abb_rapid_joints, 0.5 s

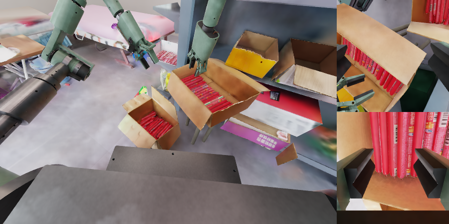R joints 44 90 -47 -61 146 62 113, 630 -77 559, 28 5 -96, -82 -50 -26, 42. L joints -1 75 -58 -59 -100 109 148, 583 121 598, -29 -55 -78, 49 62 -61, 75. Torso joints 0. Base. Head 5 52. Camera 108 5 876, 61 6 -79, 9 -100 0
T_ROB_R: MoveAbsJ [44.3,89.5,-47.3,-61.4,146.0,62.3,113.0], vmax, fine, tool0;
T_ROB_R: g_MoveTo 42.3;
T_ROB_L: MoveAbsJ [-0.8,74.5,-57.5,-59.5,-100.4,109.3,147.7], vmax, fine, tool0;
T_ROB_L: g_MoveTo 74.9;
Set_torso [0.1];
Set_base [0.0,0.0,0.0];
Set_head [5.0,51.9];

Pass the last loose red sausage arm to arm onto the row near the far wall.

T_ROB_R: MoveAbsJ [37.9,94.2,-47.2,-38.5,146.8,86.1,103.5], vmax, fine, tool0;
T_ROB_R: g_MoveTo 75.4;
T_ROB_L: g_MoveTo 75.4;
Set_head [4.9,51.8];
